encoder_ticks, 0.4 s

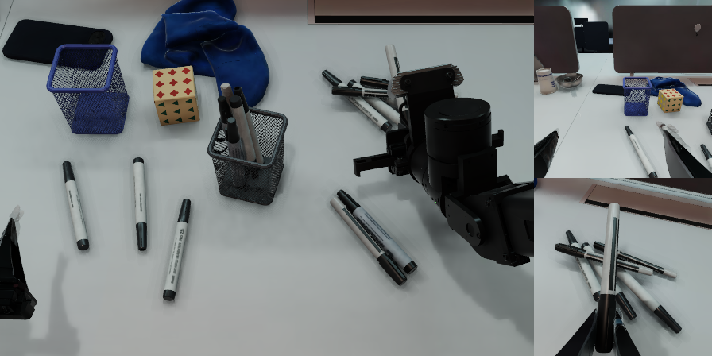R joints 19 100 46 25 10 1, 448 -171 53, 84 12 -53, 17 -98 5, 15. L joints 1 2 1 4 2 0, 247 291 159, 100 -3 -1, -3 -100 1, 88. Camera -24 -16 687, 53 3 -85, 1 -100 -2
2265,3184,2567,2338,2159,2059,15,2057,2070,2057,2096,2076,2052,88

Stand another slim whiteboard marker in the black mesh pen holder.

2307,3079,2650,2063,2194,1696,0,2057,2070,2057,2096,2076,2052,88
